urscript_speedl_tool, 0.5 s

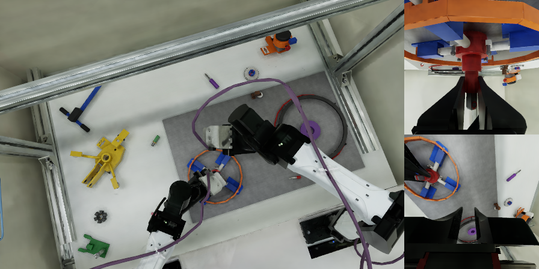R 110 809 144, -40 90 17, -2 -20 98, 30. L 41 880 35, 72 42 55, -61 -1 79, 18. Camera 956, 0 98 19, 100 0 0

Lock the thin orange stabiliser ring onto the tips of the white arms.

speedl(in_tool([-0.007, 0.002, -0.008, -0.02, 0.02, 0.01]), a=5) # right
rq_move(165) # right
speedl(in_tool([0.000, 0.000, 0.000, 0.00, 0.00, 0.00]), a=5) # left
rq_move(255) # left
